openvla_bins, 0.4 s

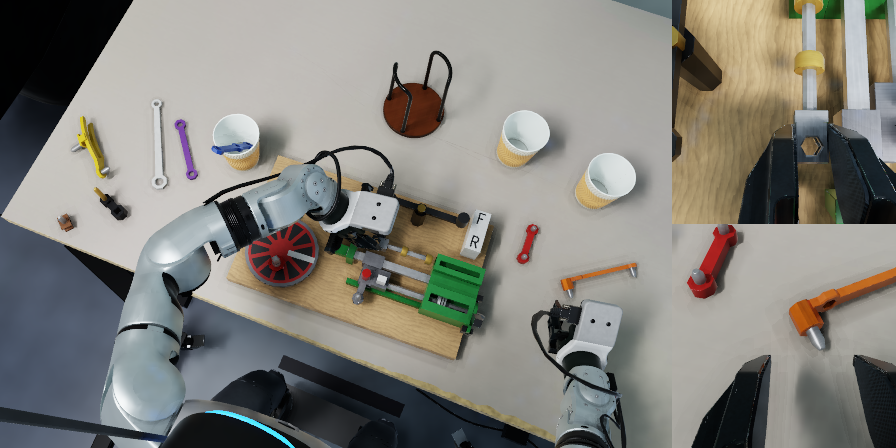R 346 125 919, 17 -59 79, 98 19 -7, 37. L 62 24 922, 61 44 66, -32 90 -30, 16. Camera 944, 0 -33 -94

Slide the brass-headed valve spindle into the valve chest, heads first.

128 128 128 128 128 128 117 129 129 128 130 129 129 0
